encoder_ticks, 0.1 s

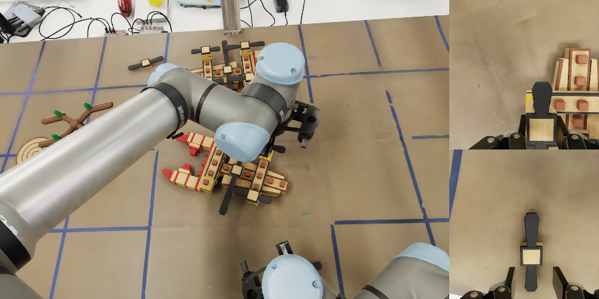R joints 126 -102 142 -128 -101 -72, 189 -130 75, 6 -18 -98, 95 30 0, 42. L joints -122 -119 -87 -64 91 78, 493 -86 116, 0 0 -100, -94 34 0, 31. Camera 181 -18 786, 41 5 -91, -2 -100 -7
3477,888,3669,596,903,1232,42,661,693,1059,1316,3078,2936,31

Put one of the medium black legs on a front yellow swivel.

3477,888,3669,596,903,1232,42,660,690,1060,1319,3078,2935,0
